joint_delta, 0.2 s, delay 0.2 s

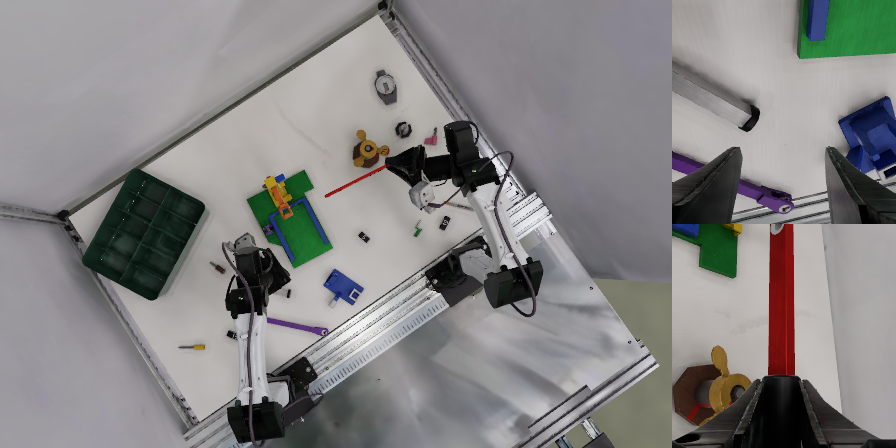R joints -17 75 63 -50 -66 -109, 323 -259 247, 46 81 -36, 70 -8 71, 20. L joints -26 90 69 -53 8 -27, 259 134 125, 19 -25 -95, -4 -97 25, 45. Camera 205 -15 1425, 6 -4 -100, -56 -83 0

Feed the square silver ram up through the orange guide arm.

R500500500500500500480 L560552526402534371501
